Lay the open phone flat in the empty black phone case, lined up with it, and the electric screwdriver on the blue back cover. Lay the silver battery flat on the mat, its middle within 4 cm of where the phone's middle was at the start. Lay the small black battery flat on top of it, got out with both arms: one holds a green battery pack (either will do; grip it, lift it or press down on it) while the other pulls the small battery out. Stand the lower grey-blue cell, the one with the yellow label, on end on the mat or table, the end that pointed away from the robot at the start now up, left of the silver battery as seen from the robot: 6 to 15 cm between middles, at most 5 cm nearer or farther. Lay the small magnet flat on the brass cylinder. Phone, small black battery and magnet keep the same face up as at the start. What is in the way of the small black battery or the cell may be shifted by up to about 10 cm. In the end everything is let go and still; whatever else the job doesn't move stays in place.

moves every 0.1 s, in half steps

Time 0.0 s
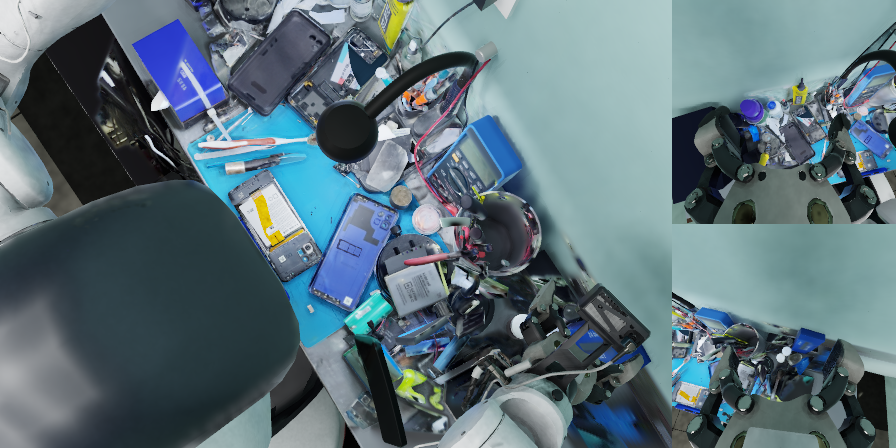C581 R573744262557557560572502430121e525749160 L491738380577556531534505406121e385749334

L493522477506510505500
L484546455513522510500
L473574429517534513500e428490455
L466588416519542515500e420486446
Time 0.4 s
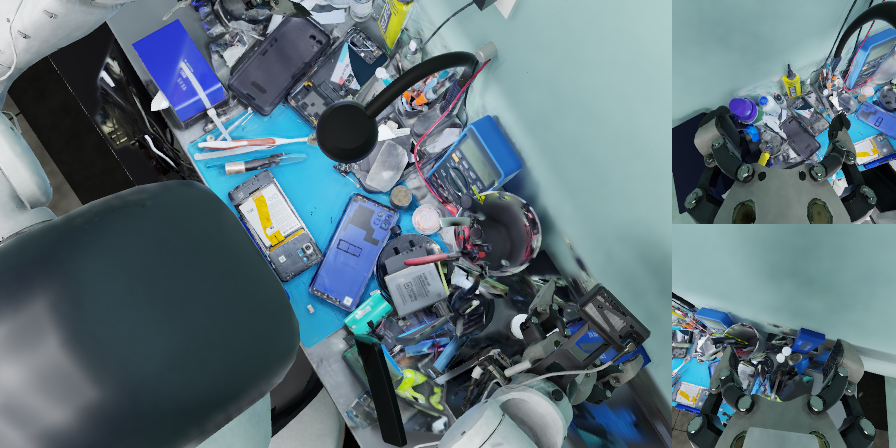C581 R573744262557557560572502430120e525749160 L489746372578557524519515403121e378749329

L461598410519548517493
L462598408518550516493
L462596408515550517490
L463594406515550517493
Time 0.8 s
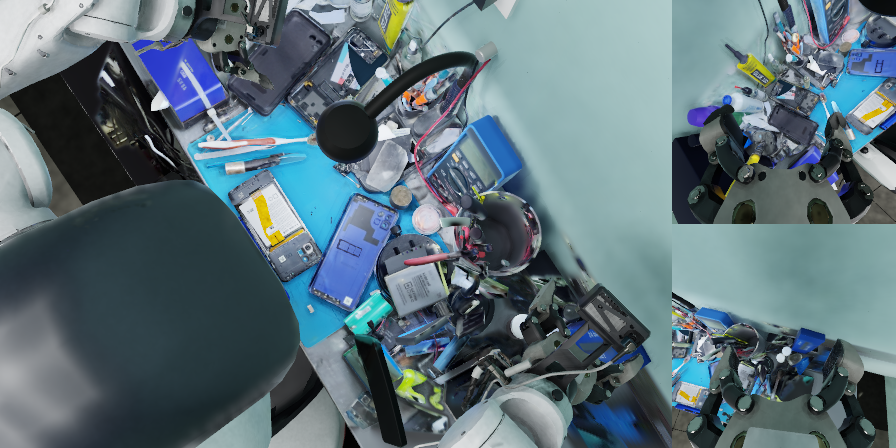C581 R573744262557557560572502430120e525749160 L482764354577564505481530406112e366746319

L464592405510548523490
L467592399508548529493e471444538
L471584403509544537491e487426586
L467582402508540546494
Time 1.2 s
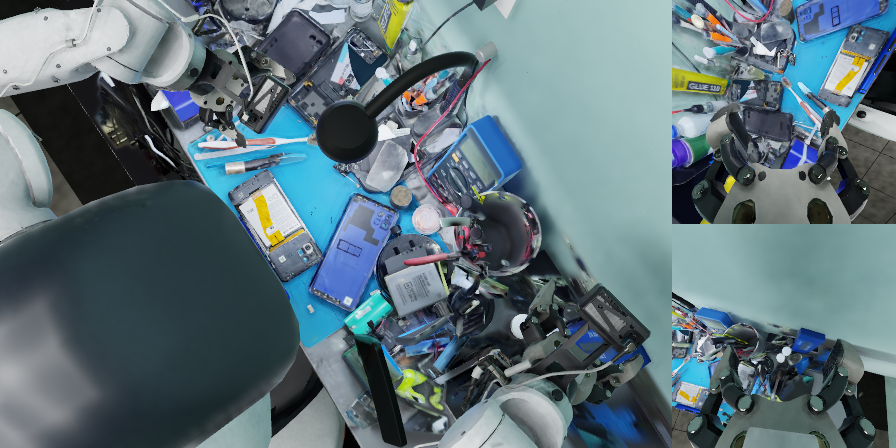C581 R573744262557557560572502430120e525749160 L476782335561578487447529421101e361737324

L474568412508534549491
L481560420511530548494e588492592
L486562426515532547493e604524565
L487568432517532543495
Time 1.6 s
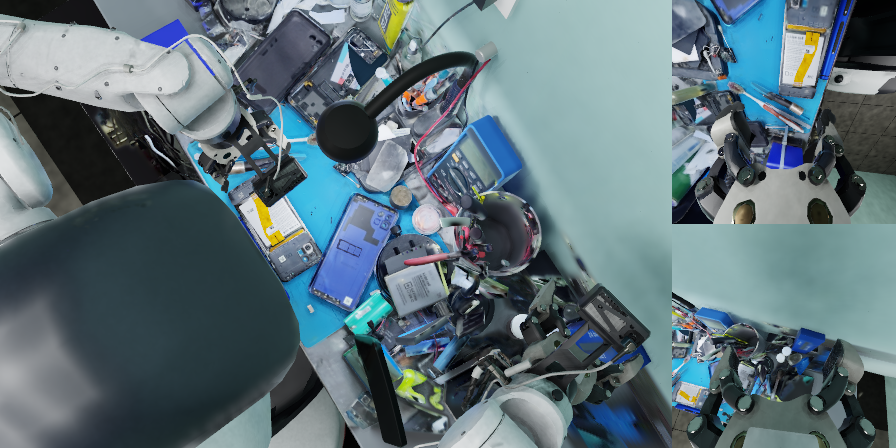C581 R573744262557557560572502430120e525749160 L469799318521597486421508439091e378737341

L498566446511524528500
L502562458507516518500e559532502
L498538483503508510500e531506509
L501512496
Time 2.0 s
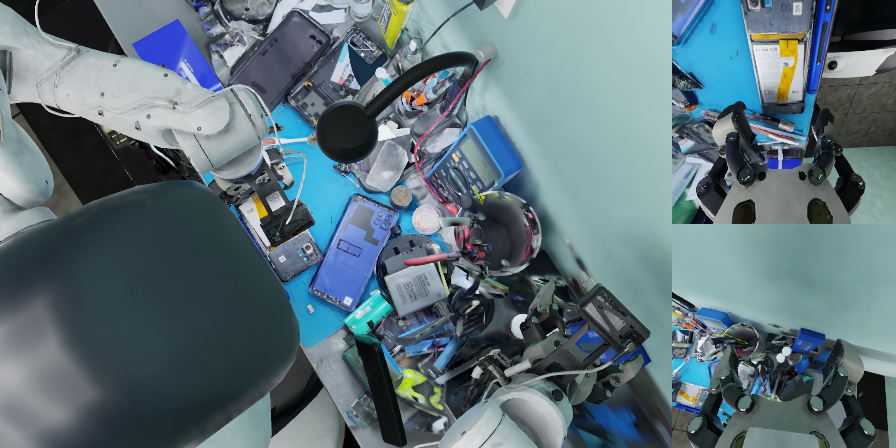C581 R573744262557557560572502430120e525749160 L468808311509599488415501447089e389744341

hold
hold
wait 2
L501520498
L501538498500498500500
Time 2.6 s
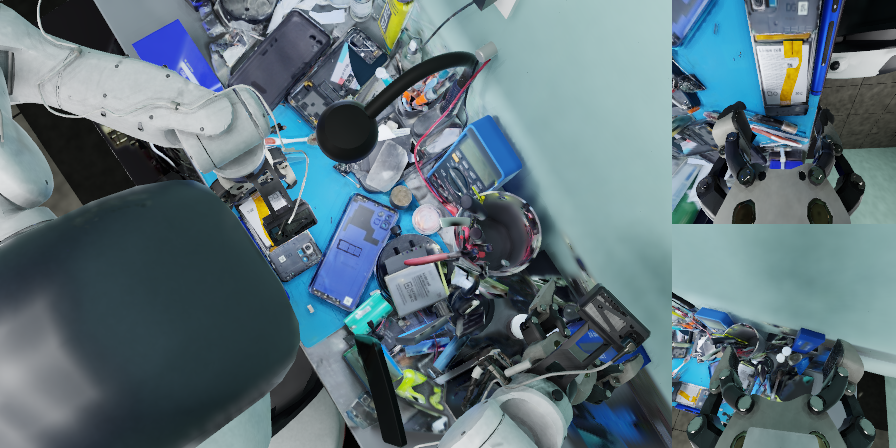C581 R573744262557557560572502430120e525749160 L469810312509599488415502447089e389744341

L496542499
Re513474483 L497534498e510484520
R481508505495488506500e519464479 L497528498e514478528
R461518508487476510500 L497524508
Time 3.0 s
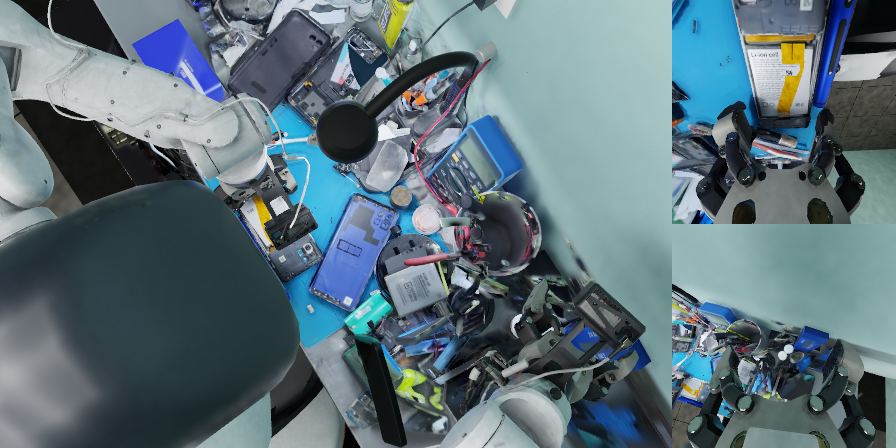C581 R571745263553558561574503433120e526746158 L469816311509599488416501446089e390743343

R438528515482464517500 L496514505502500501472
R424534520480454520500 L499504502502500501472
R417536522481450521500e528464496 L500500500500500500482e509484517
R415540526486448522500e530462497 L500500500500500500485e510480520
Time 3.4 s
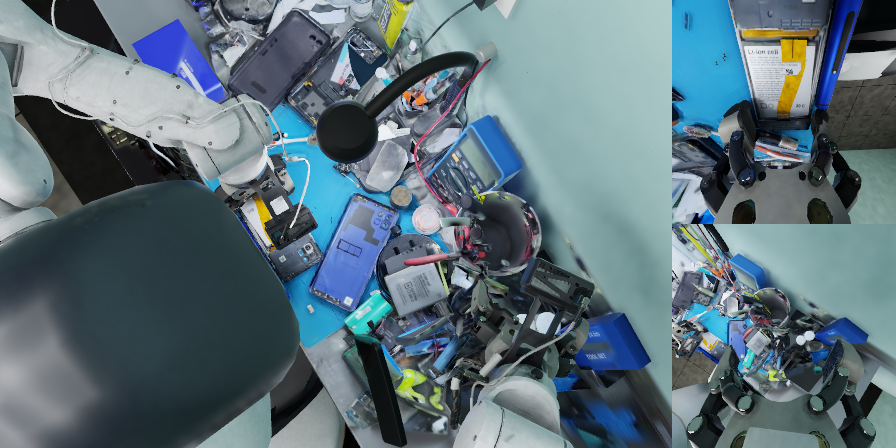C581 R554753267519574565593508464120e530742159 L469818311509599488416501446076e391742344

R419544521488448519490 L500500500500500500485
R416546524493448520490 L500500500500500500485
R412548526499446522485e512496514 L499470504500492500490
R412548526502448524490e513494515 L498440509500484500490
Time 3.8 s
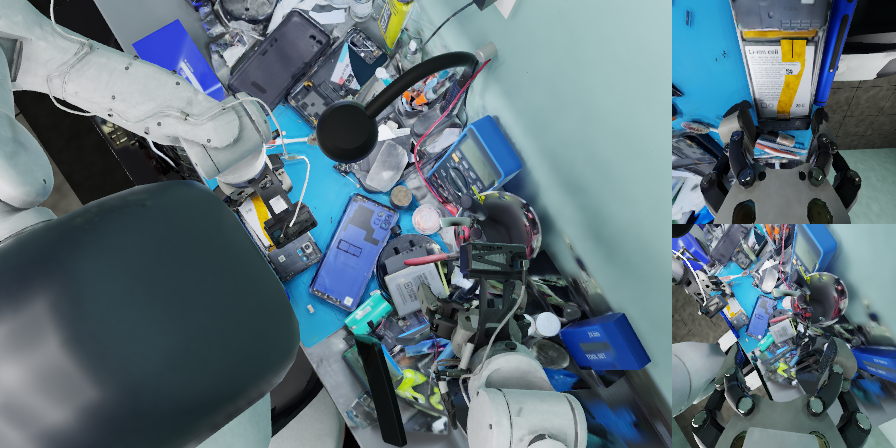C581 R536762272483576563598519503106e533742162 L468815311508599488418500443076e391739346

R419552521504452528485 L496432522501466498490e489450531
R415552526507452533489 L488440529503450500490e480442533
R408560528503452532482 L479456534504446501490
R398566528498452529487e513516563 L480468530503444500490
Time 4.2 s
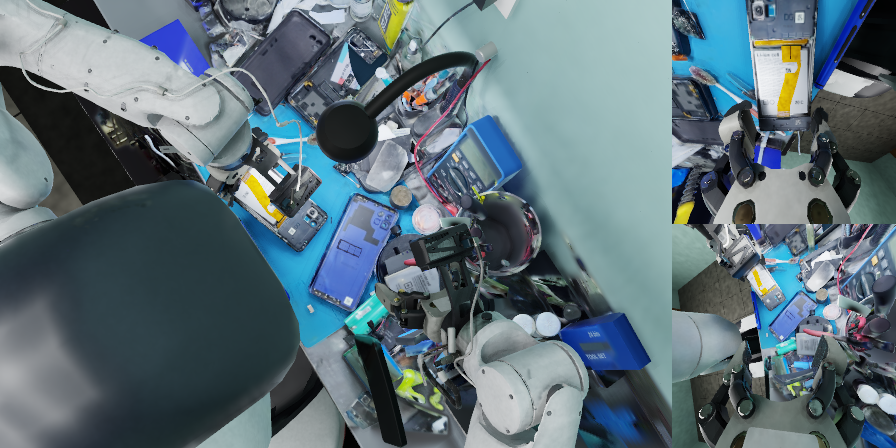C581 R518774277447567552585537538086e533747171 L465804317511599493443501418075e387731350

R390564529493456515479e519506567 L477478530500442500490
R391564525488460499485 L477482527500442500490
R386560521486468479478 L479482531502440501490
R386558521485476463486 L481480531500442503490e484458511
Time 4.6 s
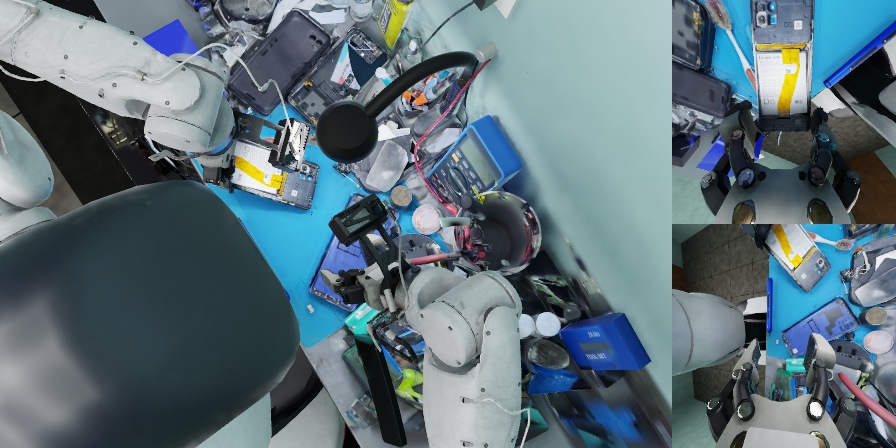C581 R498788282443576531576535554061e534750186 L461800322512599497483500402075e381725351

R389548516487484455480e508496584 L485480533500442503490e487458513
R396544514486490449487e510486598 L488478539502442501490
R408552508484494445484 L498478542503442500490
R407556507483498449490 L502482547503440502490
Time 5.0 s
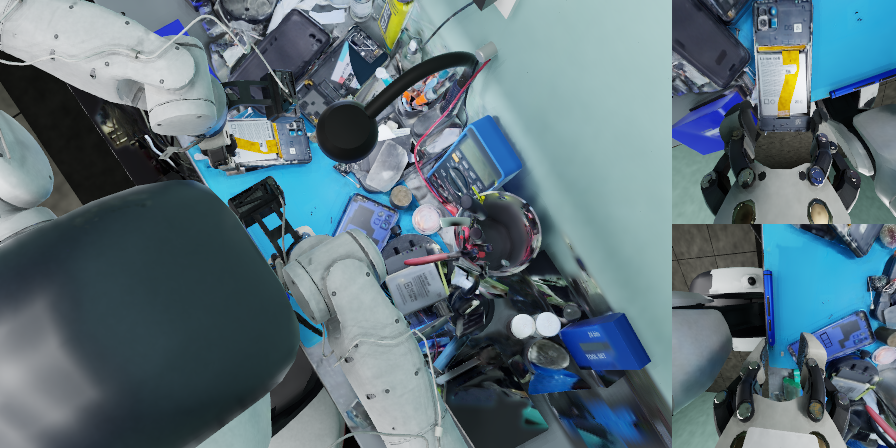C581 R479798285475595519583510555040e532751206 L459796328511599502525499403075e380720352

R428562503487500465494e477486603 L522494550502440501490
R453566502491498476500e483482575 L542506560503440500490
R486544499495500486500 L568518572504440498491
R495516496 L581528569502444497500
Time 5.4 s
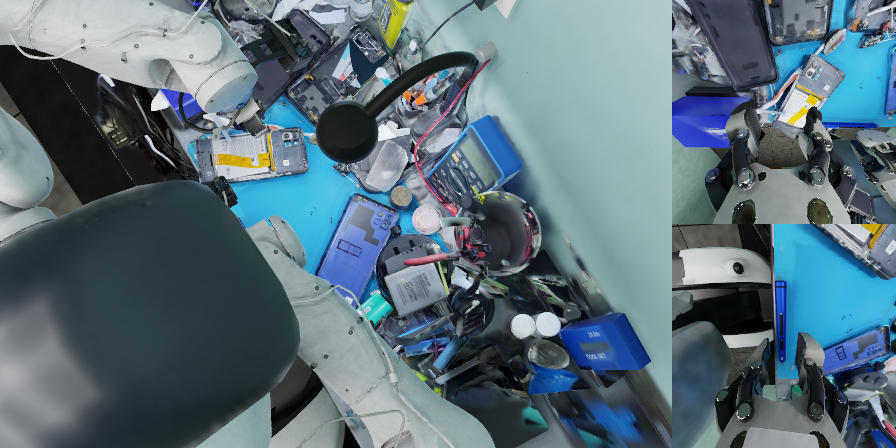C581 R471807286490598515583500555036e529749220 L468799340509599507563500422061e385727351

R502504497e519470515 L578532559502454497500e570542503
R500500500500500500500 L500500500500500500500
R500500500500500500500 L500500500500500500500
R492502497 L507506508502492501500
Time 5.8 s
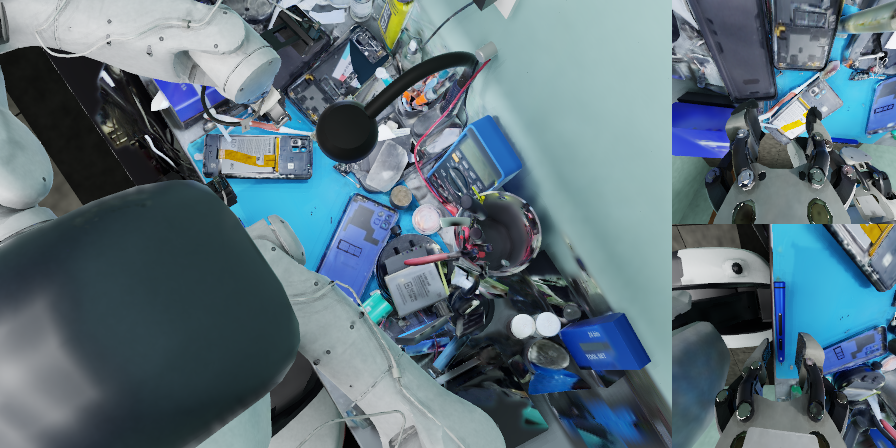C581 R471807286490598515583499556036e530746222 L473801342509599507569499428061e390730352

R494504495 L512506514503492500500
R495504496 L501498506
R495504496e493512492 L499498504
Re493512492 L499500504
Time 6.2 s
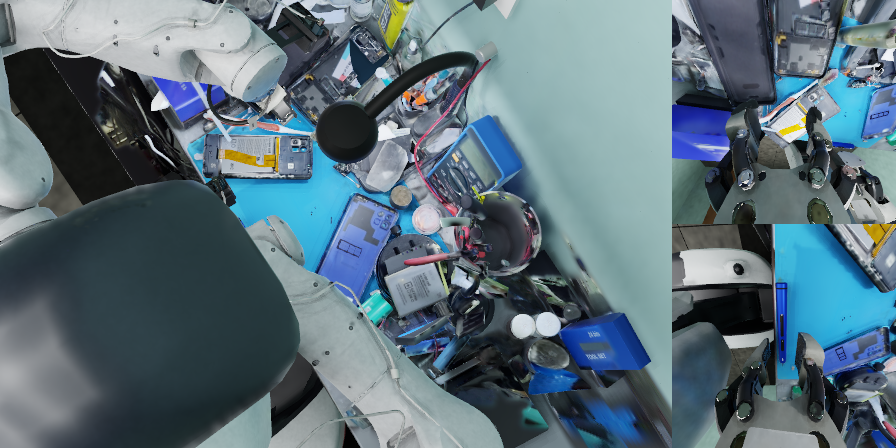C581 R470807286490598515583500555036e530747221 L474801343509599507572499430061e391731351

L499500504
L499500504
R504500501
hold
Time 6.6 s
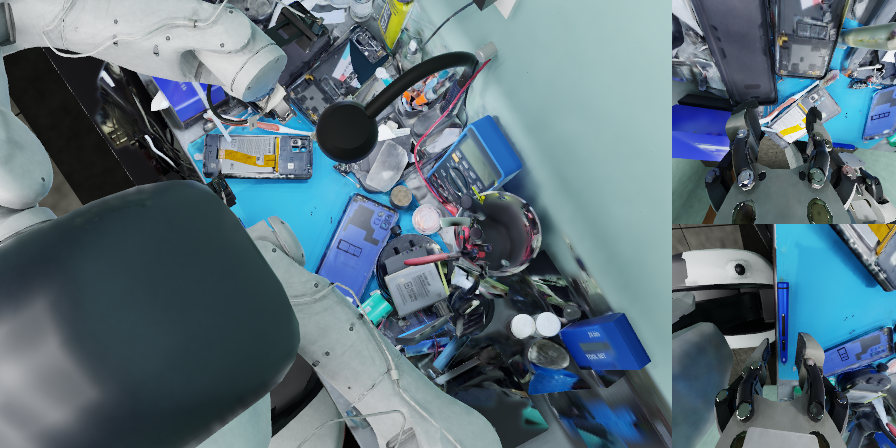C581 R470807286489598515584501555036e530747221 L474801344509599508572499430061e391731352

hold
hold
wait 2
R499520494
R500538490
